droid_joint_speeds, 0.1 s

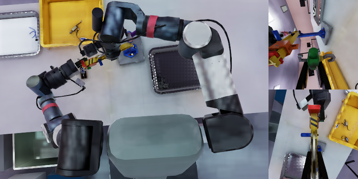R joints -113 -19 76 -67 -97 75 -126, 341 144 257, -7 20 -98, 93 36 1, 9. L joints -21 28 27 -56 110 89 -61, 339 269 135, 50 -86 -11, 4 15 -99, 20. Camera 64 52 1138, 11 -1 -99, -8 -100 0

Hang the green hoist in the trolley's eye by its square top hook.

[0.00, 0.00, 0.00, 0.00, 0.00, 0.00, 0.00, 0.80, -0.03, -0.18, 0.01, -0.02, 0.13, 0.01, -0.20, 1.00]
